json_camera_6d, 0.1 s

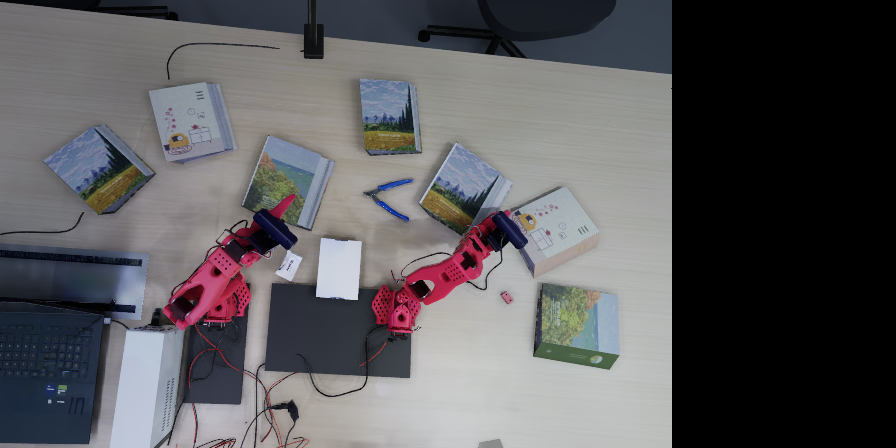R 397 -20 963, 64 -38 67, -43 55 72, 21. L -109 -14 842, 39 -36 85, -46 72 52, 69. Camera 945, 5 -17 -98
{"right": {"position": [0.397, -0.020, 0.963], "rotation": [0.637, 0.748, -0.185, -0.433, 0.546, 0.717], "gripper": 0.021}, "left": {"position": [-0.109, -0.014, 0.842], "rotation": [0.799, 0.589, -0.119, -0.456, 0.723, 0.519], "gripper": 0.069}}

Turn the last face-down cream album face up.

{"right": {"position": [0.406, -0.020, 0.967], "rotation": [0.629, 0.754, -0.188, -0.438, 0.544, 0.716], "gripper": 0.020}, "left": {"position": [-0.109, -0.014, 0.842], "rotation": [0.799, 0.589, -0.119, -0.456, 0.723, 0.519], "gripper": 0.069}}
